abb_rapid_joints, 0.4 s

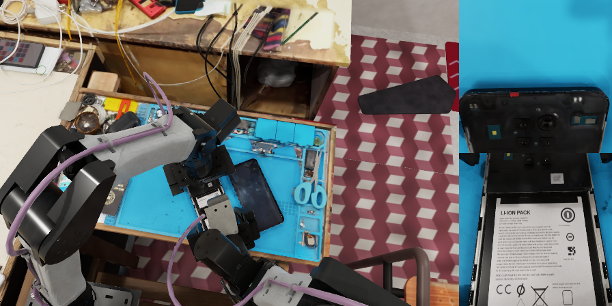R joints 63 99 21 32 24 23, 207 16 20, 64 39 -66, 52 -86 -1, 89. L joints -32 114 70 -46 0 -63, 293 66 26, 0 -1 -100, 52 -85 1, 88. Camera 53 -37 798, 37 6 -93, 16 -99 0
T_ROB_R: MoveAbsJ [63.5,99.2,21.2,32.1,23.6,22.8], vmax, fine, tool0;
T_ROB_R: g_MoveTo 89.2;
T_ROB_L: MoveAbsJ [-31.9,113.6,70.0,-46.1,0.5,-63.1], vmax, fine, tool0;
T_ROB_L: g_MoveTo 88.3;

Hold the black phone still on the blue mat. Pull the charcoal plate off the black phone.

T_ROB_R: MoveAbsJ [63.5,99.3,21.1,32.1,23.6,22.5], vmax, fine, tool0;
T_ROB_R: g_MoveTo 86.8;
T_ROB_L: MoveAbsJ [-32.0,113.5,69.5,-45.8,0.4,-63.2], vmax, fine, tool0;
T_ROB_L: g_MoveTo 89.6;
